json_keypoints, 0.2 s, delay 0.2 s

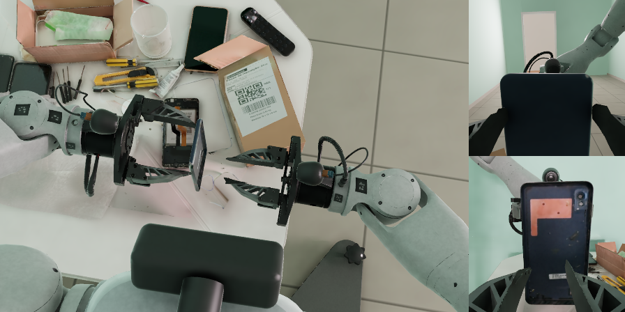R 285 13 197, 3 100 0, 100 -3 2, 37. L 297 82 244, 0 -100 0, -100 0 0, 81. Camera 3 -36 1105, 32 5 -95, 16 -99 0
{"right": {"points": [282.3, -107.3, 196.8, 256.8, 13.4, 196.3, 314.2, 11.9, 197.3]}, "left": {"points": [297.2, 202.2, 243.5, 246.8, 82.3, 243.5, 347.3, 82.1, 243.7]}}

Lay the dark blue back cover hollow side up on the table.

{"right": {"points": [259.2, -81.4, 196.3, 245.9, 39.2, 196.5, 282.3, 37.7, 197.6]}, "left": {"points": [297.2, 202.1, 243.6, 253.8, 82.2, 243.7, 340.3, 82.1, 243.8]}}
